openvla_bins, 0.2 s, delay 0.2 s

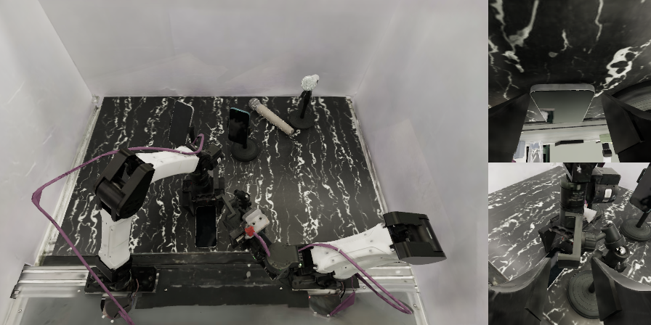R -29 152 790, -61 -67 42, 79 -53 32, 52. L -130 165 990, 7 65 75, 99 -11 0, 90. Camera 939, 2 -54 -84

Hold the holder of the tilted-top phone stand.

128 128 128 128 128 128 146 128 128 128 128 128 128 255
